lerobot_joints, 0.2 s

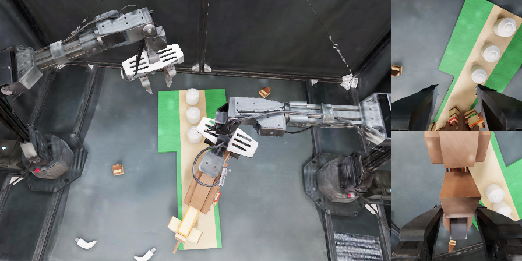R joints -1 6 0 -1 83 -68, 21 -81 183, 0 1 -100, 41 91 1, 40. L joints 26 7 -14 1 96 -96, 169 113 252, 0 0 -100, 51 -86 0, 46. Camera -260 -17 867, 44 2 -90, 8 -100 1
{"right_j1.pos": -1.5, "right_j2.pos": 5.6, "right_j3.pos": 0.2, "right_j4.pos": -0.7, "right_j5.pos": 82.6, "right_j6.pos": -67.9, "right_grip.pos": 64, "left_j1.pos": 25.8, "left_j2.pos": 7.4, "left_j3.pos": -14.3, "left_j4.pos": 0.6, "left_j5.pos": 96.4, "left_j6.pos": -95.9, "left_grip.pos": 73}

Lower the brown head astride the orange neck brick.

{"right_j1.pos": -1.6, "right_j2.pos": 6.1, "right_j3.pos": 0.3, "right_j4.pos": -0.6, "right_j5.pos": 82.4, "right_j6.pos": -68.1, "right_grip.pos": 0, "left_j1.pos": 25.8, "left_j2.pos": 7.4, "left_j3.pos": -14.3, "left_j4.pos": 0.6, "left_j5.pos": 96.4, "left_j6.pos": -95.9, "left_grip.pos": 74}
